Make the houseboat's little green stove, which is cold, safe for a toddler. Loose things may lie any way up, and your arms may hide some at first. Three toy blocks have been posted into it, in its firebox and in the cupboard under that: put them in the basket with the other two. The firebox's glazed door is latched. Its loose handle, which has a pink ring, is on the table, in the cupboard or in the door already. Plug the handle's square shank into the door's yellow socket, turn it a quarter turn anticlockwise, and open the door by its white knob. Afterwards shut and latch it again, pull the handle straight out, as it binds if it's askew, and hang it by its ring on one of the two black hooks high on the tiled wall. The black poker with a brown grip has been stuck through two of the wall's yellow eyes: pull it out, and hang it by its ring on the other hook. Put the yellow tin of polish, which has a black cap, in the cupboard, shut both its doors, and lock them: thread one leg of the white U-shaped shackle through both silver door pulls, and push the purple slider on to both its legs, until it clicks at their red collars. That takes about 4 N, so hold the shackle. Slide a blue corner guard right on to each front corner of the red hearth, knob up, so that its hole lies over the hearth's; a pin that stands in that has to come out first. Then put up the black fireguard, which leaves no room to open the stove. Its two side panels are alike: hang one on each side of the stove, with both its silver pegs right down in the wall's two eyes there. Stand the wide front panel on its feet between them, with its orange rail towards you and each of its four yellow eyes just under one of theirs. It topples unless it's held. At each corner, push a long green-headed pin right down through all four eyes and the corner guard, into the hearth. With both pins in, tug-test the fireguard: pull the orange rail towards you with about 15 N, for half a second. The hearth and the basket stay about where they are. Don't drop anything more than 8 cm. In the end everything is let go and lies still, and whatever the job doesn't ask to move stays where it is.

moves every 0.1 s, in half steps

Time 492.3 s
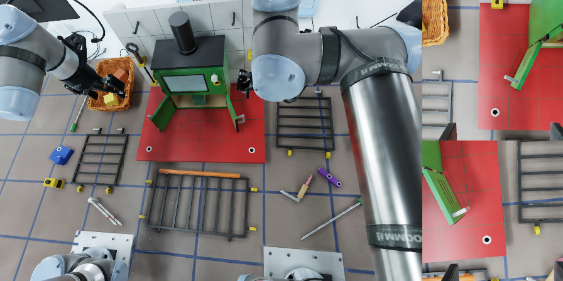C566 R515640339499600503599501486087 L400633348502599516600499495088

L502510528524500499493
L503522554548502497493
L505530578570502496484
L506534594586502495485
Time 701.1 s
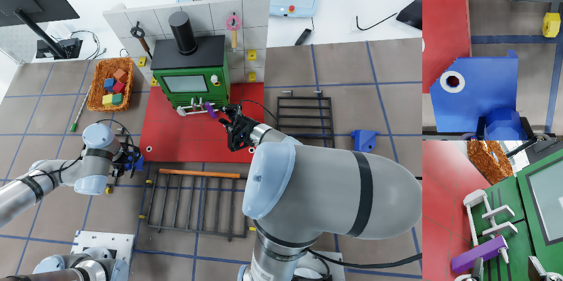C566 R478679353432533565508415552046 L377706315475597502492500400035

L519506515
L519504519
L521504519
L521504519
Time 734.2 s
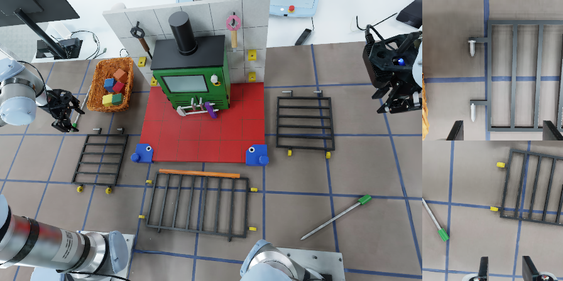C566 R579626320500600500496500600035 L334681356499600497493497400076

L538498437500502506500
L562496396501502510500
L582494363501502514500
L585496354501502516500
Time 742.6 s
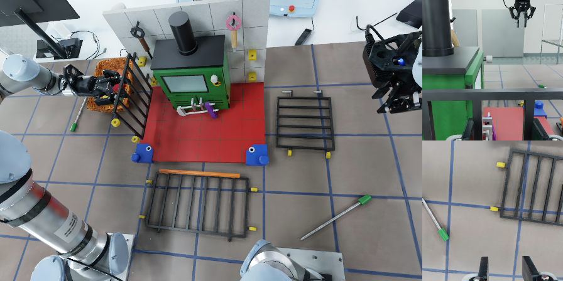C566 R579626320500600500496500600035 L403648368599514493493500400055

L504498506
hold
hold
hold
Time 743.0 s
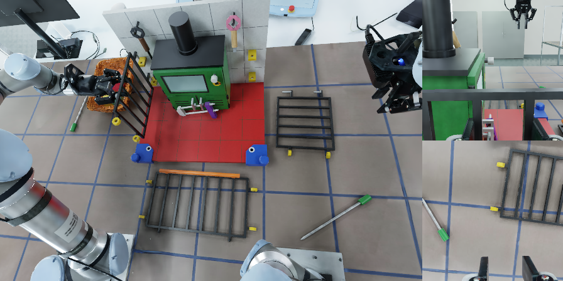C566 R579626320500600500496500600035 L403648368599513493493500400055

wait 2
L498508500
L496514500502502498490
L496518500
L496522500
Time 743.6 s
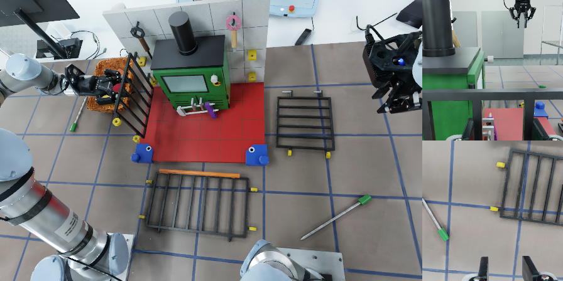C566 R579626320500600500496500600035 L403649369599513492492500400055

L498524500
L498524502498500498490
L498524502
L498524502494500500490
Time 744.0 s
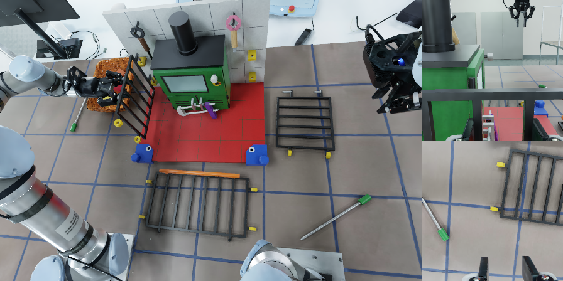C566 R579626320500600500496500600035 L403651369599512492492500400055

L500524502
L500524502
L500528500
L500532500
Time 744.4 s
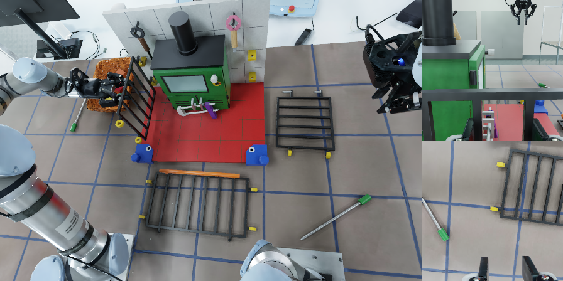C566 R579626320500600500496500600035 L403654369599513492492499400055

L500532498
L500530498
L500528500500498498490
L500524498
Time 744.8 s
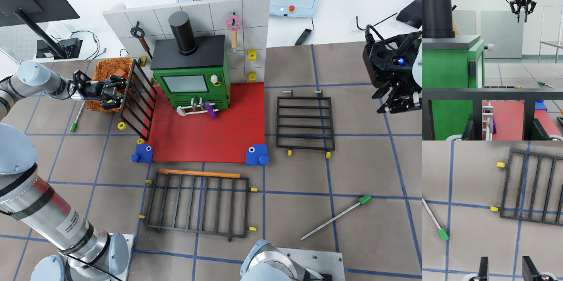C566 R579626320500600500496500600035 L403658369599512492492498400055

L500518498
L500512498
L498508500
L498504500
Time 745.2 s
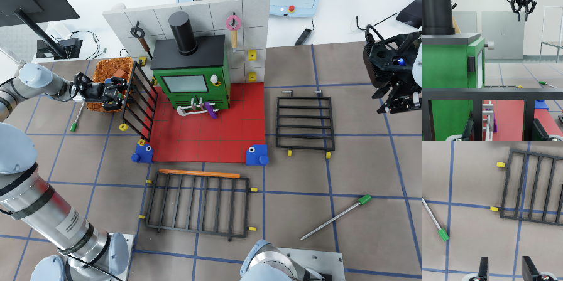C566 R579626320500600500496500600035 L403659369599512492492499400055

hold
hold
hold
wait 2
L500500500502500500522
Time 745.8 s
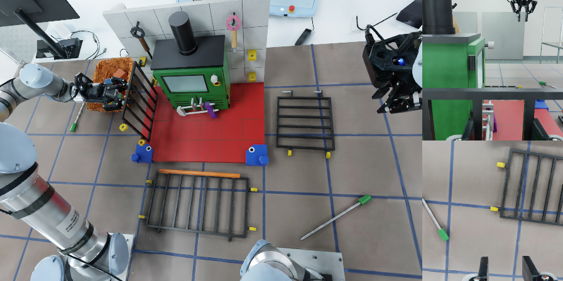C566 R579626320500600500496500600035 L403659369599512492492499400055

L500500500502500500522
L498500500502500500522
L498498500502500500522
L474496502500500502515
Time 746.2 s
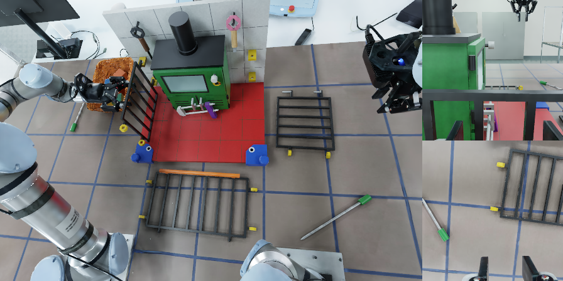C566 R579626320500600500496500600035 L403659369599512493493499400077

L448492503
L408488508
L374484510
L394486509
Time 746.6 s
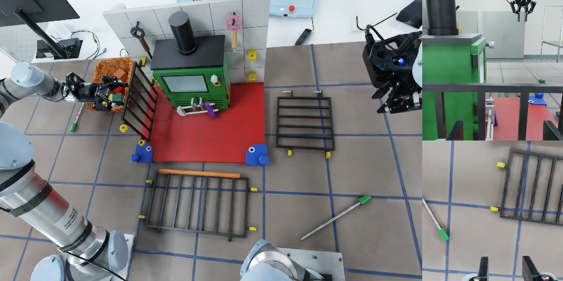C566 R579626320500600500496500600035 L393658370599512493493499400077

L422490505
L454494503
L478496501
L490498501
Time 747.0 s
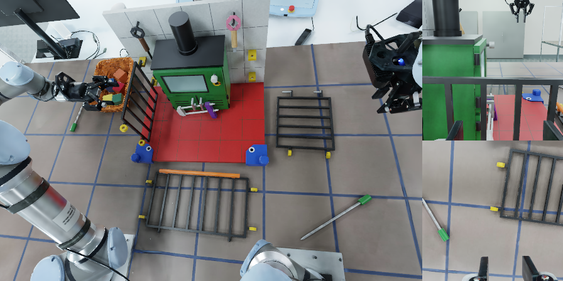C566 R579626320500600500496500600035 L386657370599512493493499400077

L496498500
hold
hold
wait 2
R501534516500504502507
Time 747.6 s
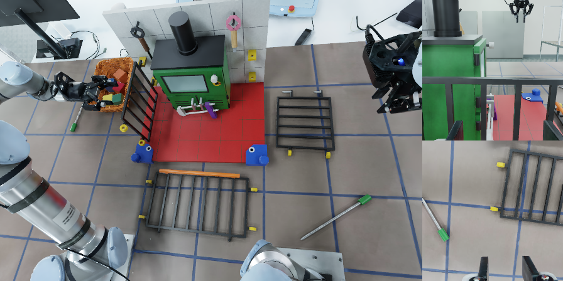C566 R579626320500600500496500600035 L385657370599512492493499400077

R502566532498506504507
R503614554498510506516
R504652570499514510516
R505678580499516510520
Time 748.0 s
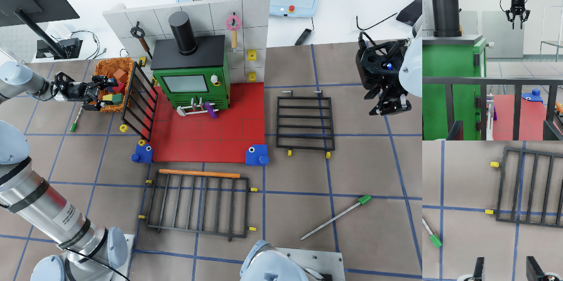C566 R579638326498600500500500600046 L386657370599512492492499400077

R505692586499518512519
R506700590497518512521
R504704590497518512519
R503688584497516512517
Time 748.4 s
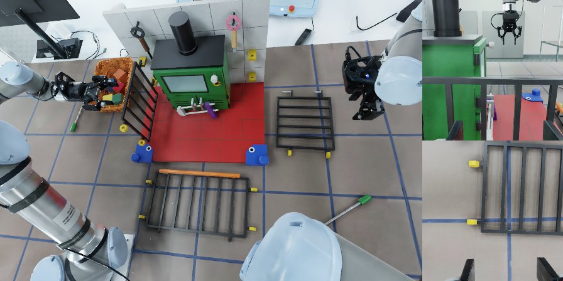C566 R580661336493600499507501600065 L386657370599512492492499400077

R503674576499516510515
R501626554499510508508
R500584536500508504506
R499546520
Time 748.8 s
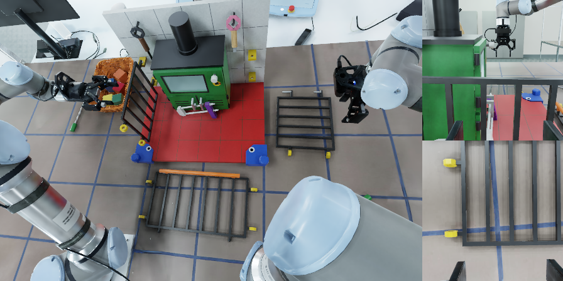C566 R581678344489599499512502599076 L386657370599512492493499400077

R499524510
R498512504
R498506502
hold
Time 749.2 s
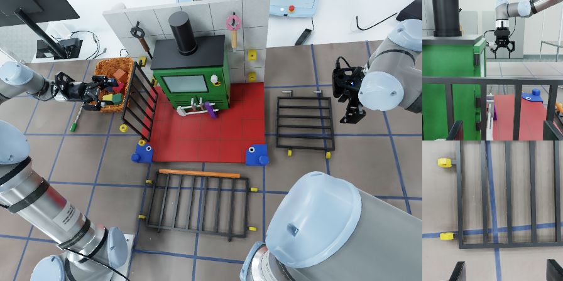C566 R581680344489599499513502599076 L386657370599512492493499400077

hold
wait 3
R498530498
R494562498
R488602499
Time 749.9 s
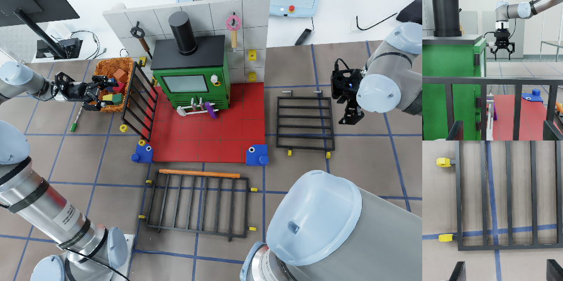C566 R580683344489599499513502599076 L386657370599512492493499400077

R484630497
R482648497
R482658495
R482650497
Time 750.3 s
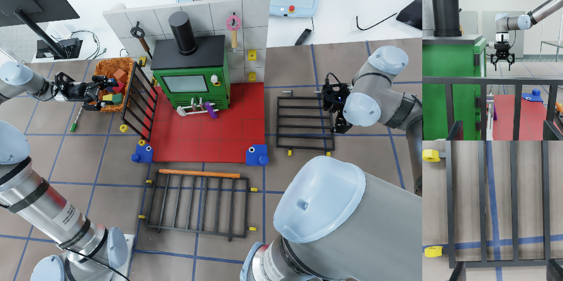C566 R578700344489599499513502599076 L386657370599512492493499400077

R484638497
R486616497
R488598499
R492570499
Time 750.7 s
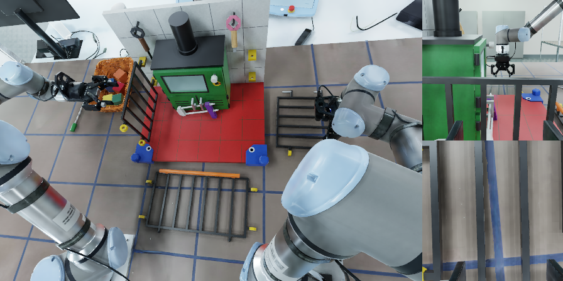C566 R576715344489599499513502599076 L386657370599512492493499400077

R494548498
R498528498
R498516500
R500508500500500500460
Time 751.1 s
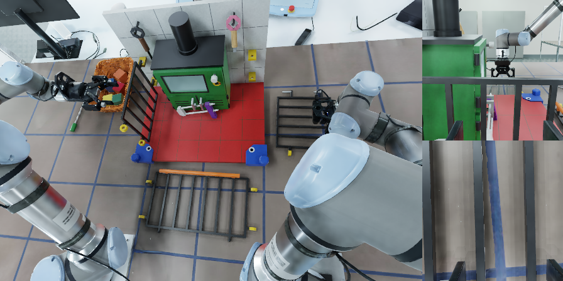C566 R576719344489599499513502599076 L386657370599512492493499400077

R500504500500500500460
R500502500500500500460
hold
R500502500500500500460
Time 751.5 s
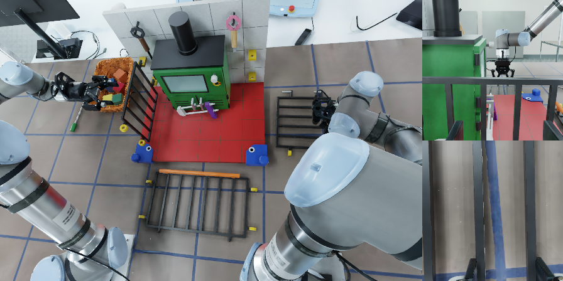C566 R576719344489599499513502599055 L386657370599512492493499400077

R500502500500500500460
R500502500500500500460
R500500500498500500460
R500472500
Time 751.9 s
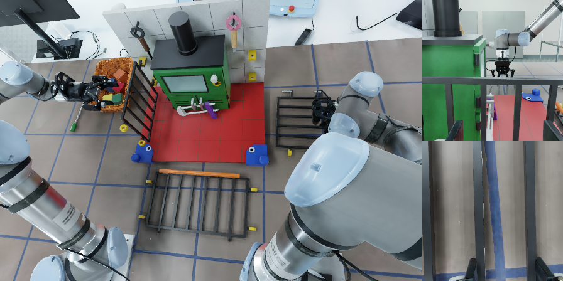C566 R576720344489599499513502599055 L386657370599512492493499400077

R500442498
R500414498
R502390502
R502378502
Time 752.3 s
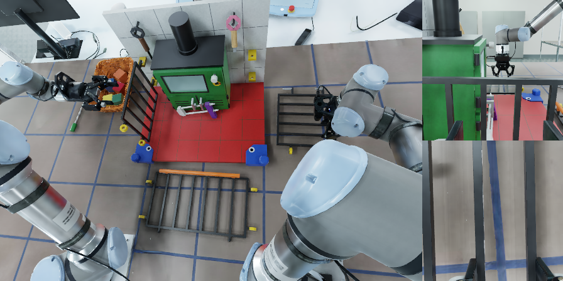C566 R576712344489599498513503599055 L386657370599512492493499400077

R502372500
R495378484482506495490
R488388467465512488490
R477396451449518479490
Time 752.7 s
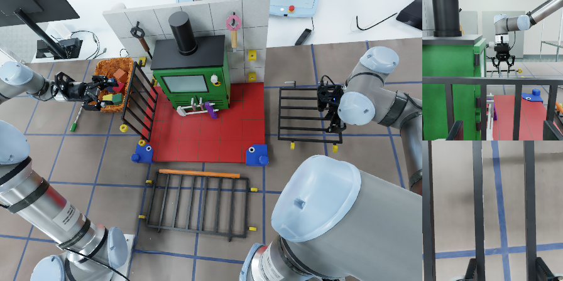C566 R575698342490599492516509598055 L386657370599512492493499400077

R470400442438520470490
R464402436433520458490
R458404435433518450490
R452404439438512442490
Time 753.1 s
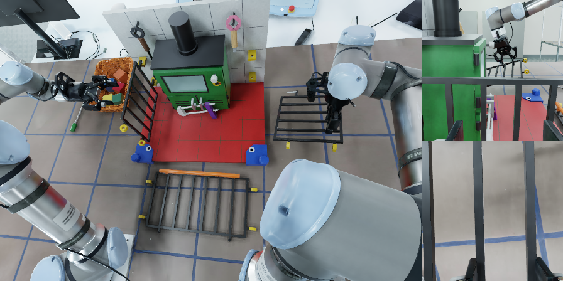C566 R571687334503594466527532591055 L386657370599512492493499400077

R448404443442508436490
R445404449449502429490
R443404455455496423490
R440406466465488420490
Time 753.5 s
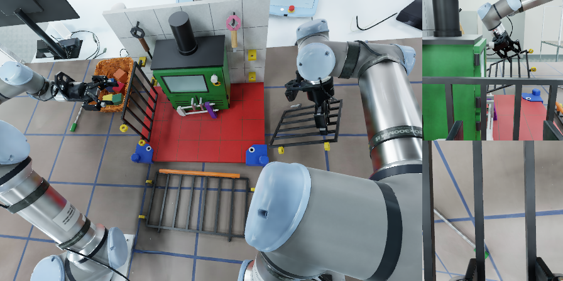C566 R564676328527579445540543581055 L386657370599512492493499400077

R436408474471482418490
R433410486481476417490
R430414494487470417490
R426418505495464420490
